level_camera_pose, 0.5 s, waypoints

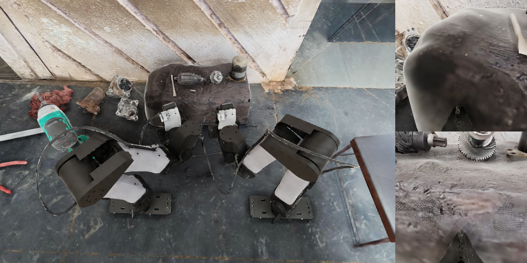R 67 726 467, -19 15 97, 98 1 19, 0. L -114 720 453, -35 21 91, 93 -1 36, 0. Camera 842, -1 88 47, 100 1 0
R517681367481515597598501519000 L471680363465521591593499536000

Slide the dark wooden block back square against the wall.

R517680371492512599600504508000 L470678369468519593594491534000
